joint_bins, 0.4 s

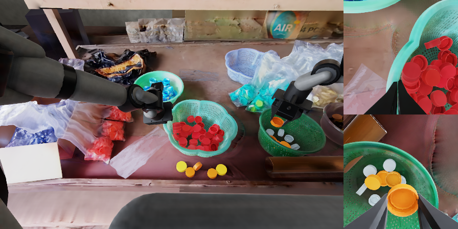R joints -62 65 -65 -85 -13 -41 -70, 451 -294 138, -12 10 -99, 63 78 1, 35. L joints -76 38 -101 -92 123 5 18, 501 87 86, 46 -31 -83, -11 -95 30, 1. Torso joints 612. Base. Camera 62 59 565, 69 1 -72, 2 -100 0

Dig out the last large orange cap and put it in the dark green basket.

137 133 143 143 123 109 129 86 128 128 128 128 128 128 128 0 128 128 128 128
